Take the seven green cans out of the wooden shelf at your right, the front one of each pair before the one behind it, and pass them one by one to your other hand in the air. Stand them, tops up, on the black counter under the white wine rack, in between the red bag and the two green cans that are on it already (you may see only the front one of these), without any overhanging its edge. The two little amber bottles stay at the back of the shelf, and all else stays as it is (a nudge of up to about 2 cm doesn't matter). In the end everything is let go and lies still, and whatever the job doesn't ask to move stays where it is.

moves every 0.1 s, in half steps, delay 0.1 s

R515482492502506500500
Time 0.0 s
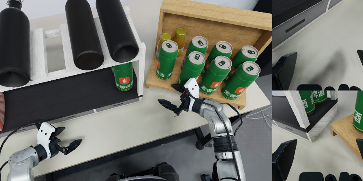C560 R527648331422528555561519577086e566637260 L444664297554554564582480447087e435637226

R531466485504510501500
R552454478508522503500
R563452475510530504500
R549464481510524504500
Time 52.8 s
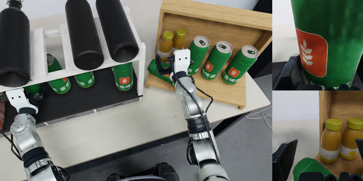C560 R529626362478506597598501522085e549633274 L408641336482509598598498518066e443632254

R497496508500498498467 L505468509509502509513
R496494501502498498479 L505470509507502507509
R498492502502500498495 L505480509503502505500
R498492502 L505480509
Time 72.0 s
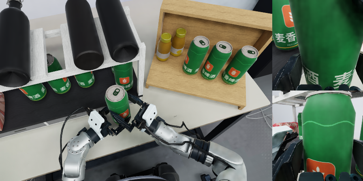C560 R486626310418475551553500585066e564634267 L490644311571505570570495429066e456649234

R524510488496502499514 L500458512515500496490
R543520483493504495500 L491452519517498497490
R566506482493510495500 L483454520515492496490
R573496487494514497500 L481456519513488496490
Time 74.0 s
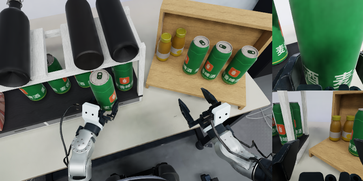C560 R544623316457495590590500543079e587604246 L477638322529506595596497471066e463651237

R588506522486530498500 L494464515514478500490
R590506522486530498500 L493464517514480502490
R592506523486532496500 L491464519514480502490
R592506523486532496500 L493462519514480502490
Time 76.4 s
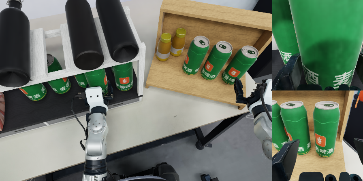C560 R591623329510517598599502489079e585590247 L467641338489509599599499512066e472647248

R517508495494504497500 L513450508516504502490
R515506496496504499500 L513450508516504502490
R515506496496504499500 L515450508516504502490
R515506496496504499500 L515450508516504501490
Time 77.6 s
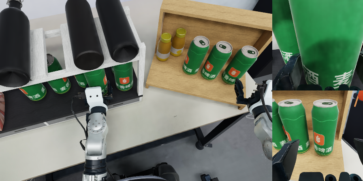C560 R592623328511518598599502489079e585590247 L467641338488509599599499512066e472647248

R512504498 L515450506518504503490
R513504496 L515450506516504501490
R513504496 L515450506516504502490
R512504498 L513452506516504502490
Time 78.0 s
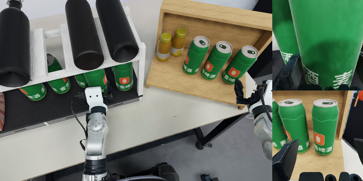C560 R592623328511518598599502489079e585590247 L467641338488508599599499512066e472647248

R513504496 L515452506516504502490
R513504496496504497500 L515450506516504502490
R513504496 L515450506516504502490
R513504496 L515452506516504502490
R515506521494504497500 L515458506516504502490
R519508544494504497500 L515466506514504502490
R522504566495504495500 L517472505514504502490
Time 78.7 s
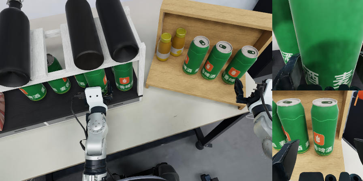C560 R592624331511519598599503488079e585592248 L467641338488508599599499512066e472647248

R527502573495504493500 L517474505512504502490
R528506553493506491500 L517466507514504502490
R531510549493506491500 L517464507514504502490
R528508555493504493500 L517466507514504502490
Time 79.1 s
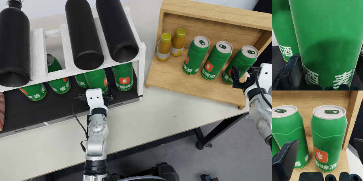C560 R593624343511518598599503488079e585604255 L467644337488510599599499512066e472647247

R525508559495504495500 L519472505514504502490
R531512547493506495500 L519474505514504502490
R525514522493504495500e477512533 L517474505512504502490e495498503
R522512512493504495500 L517478505510506502490
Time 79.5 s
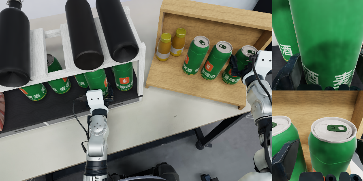C560 R595623354512518598599501488079e579609265 L467644337488507599599499512066e472647247

R514508512 L519484505508506501490
R508504511498502500473 L517484505506504499514
R510506502496502499473 L517482505506504501514
R507508497496500499485 L515484504504504501510
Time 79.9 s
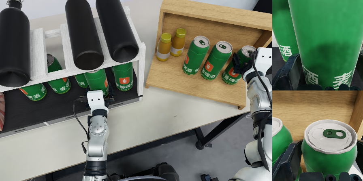C560 R596624356513519597599500487066e576610269 L467644337488506599599500512073e471648247

R505508497496500499487 L515484504504504501500
R505506497496500499487 L514484504
R502506498496502499487 L514484504
R502476500504502501490 L516484488504504501500
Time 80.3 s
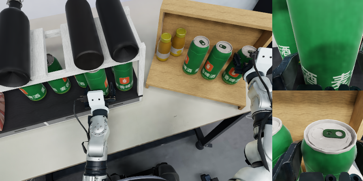C560 R596624356512519597599500488065e576609269 L468644337488506599599500512078e471648246

R503446505512500500490 L518482473504506501500
R503448505512500500490 L518482476504506501500
R496432489514498500490 L520478461504510501500
R488422472512496498490 L521478441504514501500
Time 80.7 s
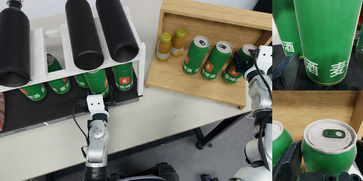C560 R596622356512520597599500487065e577608268 L468644333489506599599499511078e471649242

R485430477512494500490 L520478452504512501500
R455450475512484504490 L522470463506518501500
R443462463512478504490 L522474463504524499500
R439460452512476502490 L521480455502528498500
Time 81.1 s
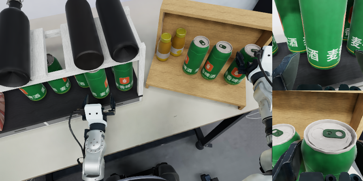C560 R594618350508520598600498492065e582605261 L469642324496505600600501504078e470651235

R424448458515472504490 L522478461502530498507
R419446461517472505490 L517478468502528498507
R419452459515472504490 L515480470503528496500
R443454475515480504490 L511486481501518496500
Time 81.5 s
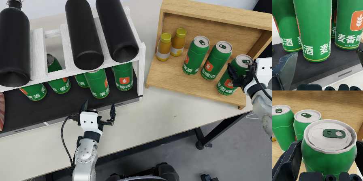C560 R583619341493522597600498507065e585599252 L471640317512505599599501488085e465652230

R443454479513480506490 L511488481500518498500
R437456476514478504490 L511488480500522498500
R424462466512474502490 L510486473500526498500
R443466479512482504490 L509488481501518496500
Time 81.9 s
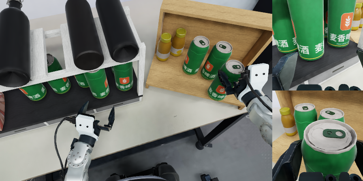C560 R573618335481521596598500520065e585592248 L472638313524505597597500476085e461652228

R444470481512484504490 L509488481500518498500
R439472478510482504490 L507490479500522498500
R423474472508476501490 L508488473500526498500
R446476481508484503490 L507490481500518498500
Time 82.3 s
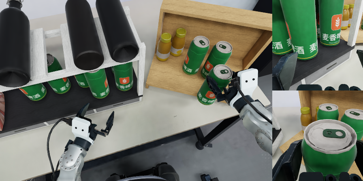C560 R561617330469520593595501532065e584588247 L472637310535506593594500465085e457651226

R446478483508484501490 L507488481500516498500
R438478482508482499490 L505490479500520498500
R421478477508476499490 L506490473500524498500
R440474484508482501490 L505490481500518498500
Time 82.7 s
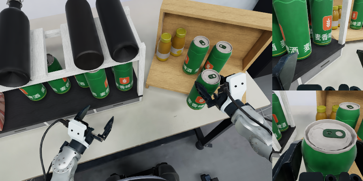C560 R551617325459521589591502541065e583587247 L473636306546506589589499454085e454650224

R439476486508484501490 L505490483500518498500
R433478485508482499490 L503490478500520498500
R414476480510476500490 L504490474498524498500
R439476486510482500490 L503492482500516498500
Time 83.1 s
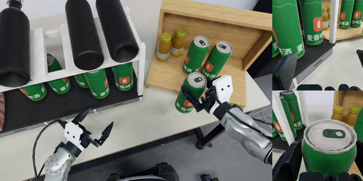C560 R540617322450521584586503551065e584590248 L474635302556506583583499444085e451648223

R441478489508486499490 L502492484500514498500
R435478488508484499490 L501492482500516498500
R414476480508478501490 L501492480498518498500
R444480485506484499490 L500494486498512498500
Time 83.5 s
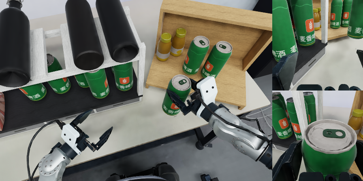C560 R528616319441520578580503560065e585597251 L475633299564506576577499436085e448647223

R447486488507486497490 L500494488500510498500
R439488488506484499490 L500494490500510498500
R420482483508480501490 L498494488500510500500
R445486487506486501490 L497494491500508500500
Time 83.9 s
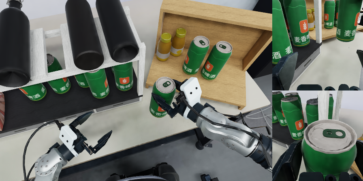C560 R516615317432519571573502569065e584603257 L475633297569506572572499430085e447646222

R449490490504488499490 L499496496
R441486491504488501490 L498496500
R420480483506480503490 L498496502
R451486492504490503490 L498496502
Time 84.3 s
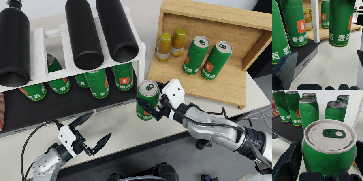C560 R504615313425520563565502576065e579608264 L475633296571506570570499429085e446646222

R454490495504490501490 L498496502
R456484499506492503490 L498496502
R444478493507488505490 L498496502
R456480495505490505490 L498496502
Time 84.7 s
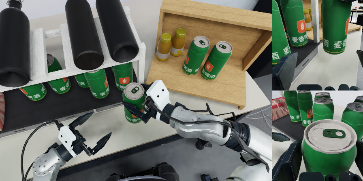C560 R495615311420521557558502581065e574611271 L475633296571506570570499429085e446646222

R472482500506496503490
R477480503507496505490 L498496502
R478478501507496505490
R476474500507496505490
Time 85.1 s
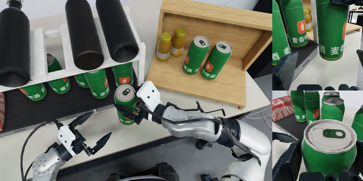C560 R490616310419522554556502583065e570612274 L475632296571506570570499428085e446646223

R478474499507496505490
R480476499507496507490
R482476499505496507490
R480474501507496507490
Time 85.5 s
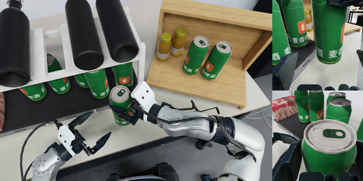C560 R486616309417522551553502585065e568613276 L475632296571506570570499429085e446646223

R486472502507498507490
R492476501507498507490
R496474501507500507490
R496472501507500507490
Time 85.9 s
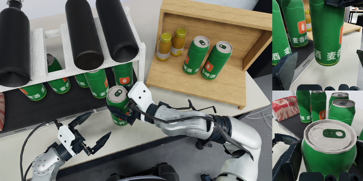C560 R485616309416522550552501586065e566613277 L475632296571506570570499429085e446646223

R496474501507500507490
R496474501505500507490
R496474501505500507490
R496474501507500507490
R496472501505498507490
R496472501505498507490
R496472501505500507490 L520508511
R496474499505500507490 L543514523
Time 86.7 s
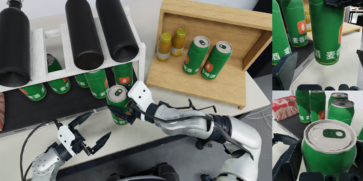C560 R485616310417522550552501585065e566613277 L475632296572505570570499428085e446646223

R494474499507500509490 L559518540
R494472497507498509490 L563516550
R494472497505498509490 L543512537498498502500
R494472499507498507490 L537514532
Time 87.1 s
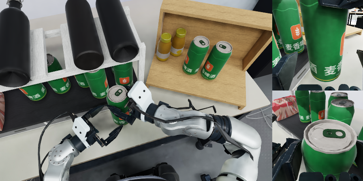C560 R485617310417522551552501585065e566613277 L484633303572504569569499428085e450647230

R496472499507498507490 L537510532
R496472499507498507490 L536506530
R496472499505500507490 L527508522
R496472499507500509490 L516508513498500502467
